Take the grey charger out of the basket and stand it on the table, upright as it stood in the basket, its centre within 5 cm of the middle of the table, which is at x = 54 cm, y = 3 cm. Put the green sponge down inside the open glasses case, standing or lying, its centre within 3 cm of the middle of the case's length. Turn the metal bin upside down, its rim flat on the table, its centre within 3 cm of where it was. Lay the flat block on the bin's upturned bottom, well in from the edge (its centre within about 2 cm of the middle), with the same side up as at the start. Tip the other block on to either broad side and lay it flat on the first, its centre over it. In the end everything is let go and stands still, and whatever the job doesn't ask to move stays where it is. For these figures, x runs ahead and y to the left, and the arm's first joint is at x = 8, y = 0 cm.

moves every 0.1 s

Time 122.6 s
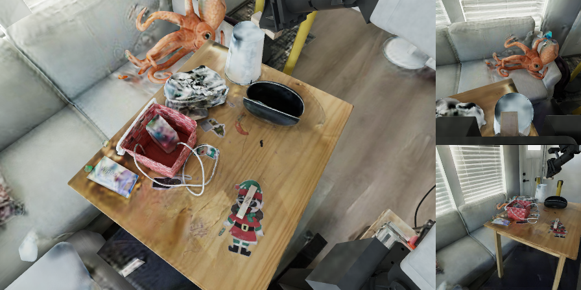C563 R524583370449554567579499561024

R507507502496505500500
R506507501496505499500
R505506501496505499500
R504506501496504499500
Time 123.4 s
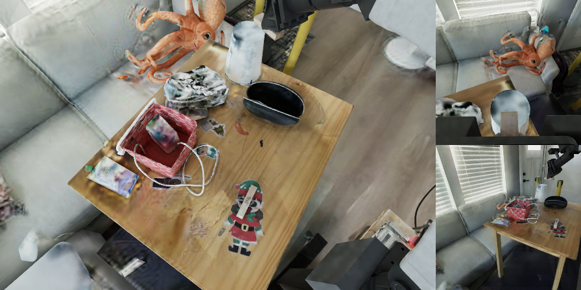C563 R525584371452556568582500557024

hold
hold
R495502509500503500500
R490502519500507500500
R485503528500509500500
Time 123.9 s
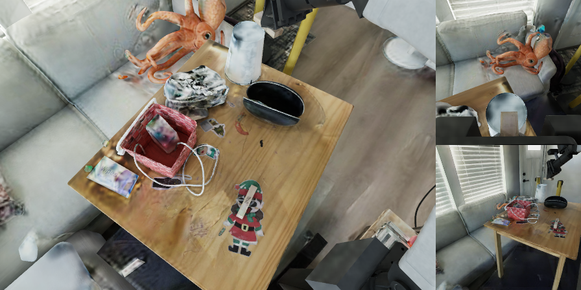C563 R525585375456556570585500553024

R483503530500511500500
R484501517500507500500
R485503511500506500500
R487505509499506500500
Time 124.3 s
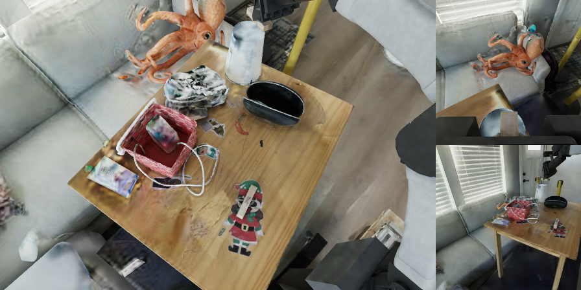C563 R521587382462556573589500546024

R490503509500505500500
R491508506500504500500
R492512500499503500500
R492510499
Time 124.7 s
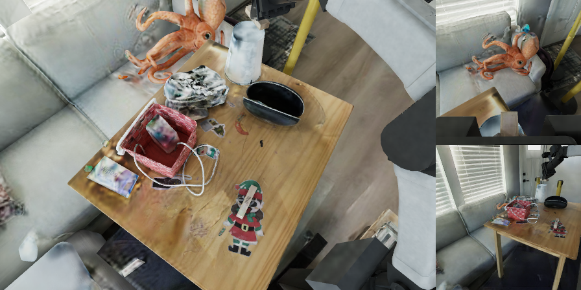C563 R521589385466556575591500541024

R491513499
R491515499
R491512500
R490507502503499501500
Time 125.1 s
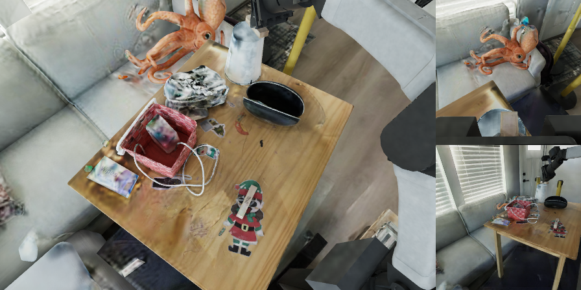C563 R521594384468560573592500540024

R489504503504499501500
R489499503505498502500
R489499502505498502500
R489499501504498502500
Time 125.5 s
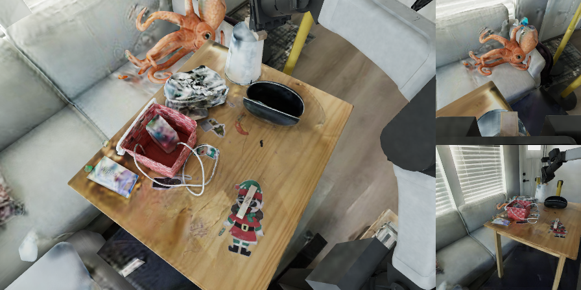C563 R521596385468559574592500539024

R490498499503498501500
R491499497502498501500
R491498497502498501500
R491498497
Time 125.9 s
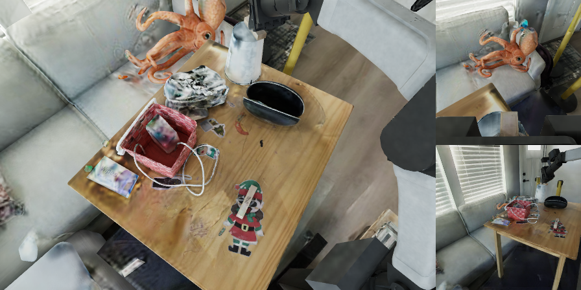C563 R521596386468558575592500539024

R491498496
R491498496
R492499495501498500521
R494498494500498500521
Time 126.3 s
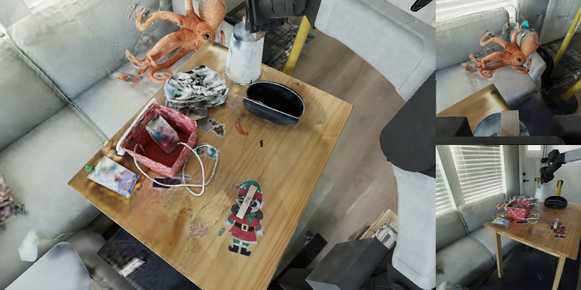C563 R519597386467557576592500540040

R496496495500498500512
R500496496
R501496497
R502496497
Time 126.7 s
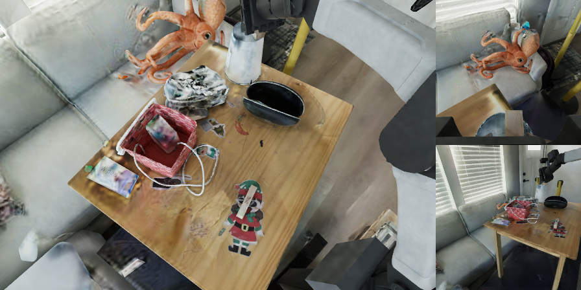C563 R518597385467556576592500540045

R502496497
R501496497
R501496498
R501496498
R501496498
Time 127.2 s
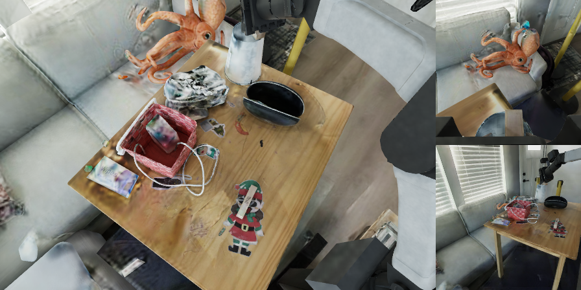C563 R518597385467557575592500540045

R500496498
R499496499
R499496501
R499496501
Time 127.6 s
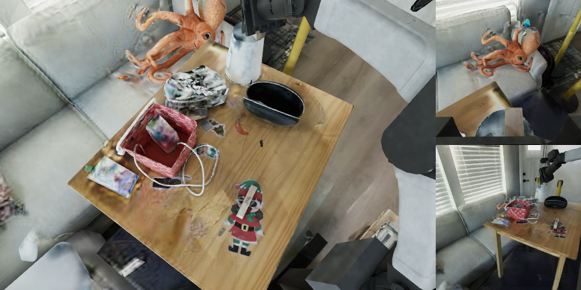C563 R519597384467558575591500541045

R499496502
R499496501
R499496502
R499496501
R499496502
R500497502
R500496502
R500496502
R500497502
R500496502
R500497502
R499497501
R499497501
R500497502
R500497502
R500497501
hold
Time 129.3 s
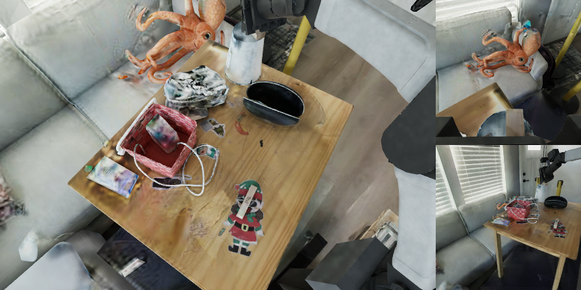C563 R518596384466557575591500541045

hold
hold
R500487500
R500474500
R499466484497505500500
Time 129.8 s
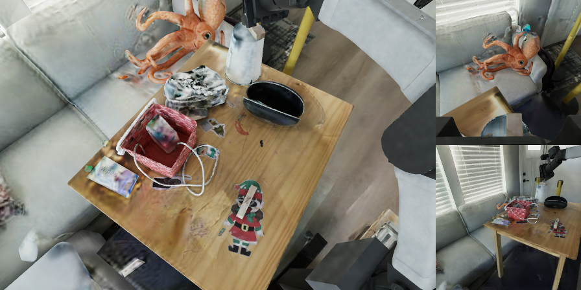C563 R518588385465554577591500541045

R498473467492509500500
R499503451485512499500
R498519444482513499500
R500527444483515499500
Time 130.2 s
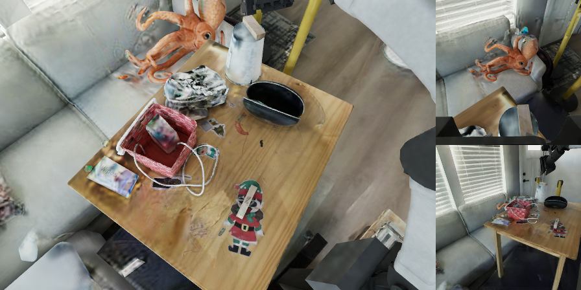C563 R516578375468555577593503537045

R504529459486513498500
R505530462486514498500
R505530461487515498500
R505531454486516498500
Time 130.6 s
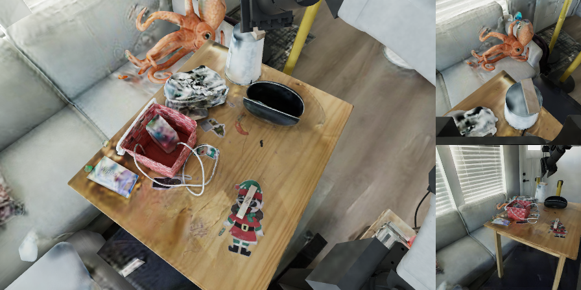C563 R516582361476563573596506526045

R504527461488513498500
R503524461489513499500
R505526460489515499500
R506530454487516498500
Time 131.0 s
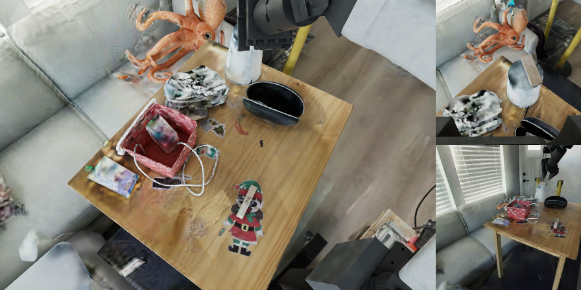C563 R515583351481567571598508519045

R504528462488513498500
R504528461489514498495
R506530459488515498495
R507532452487516497495
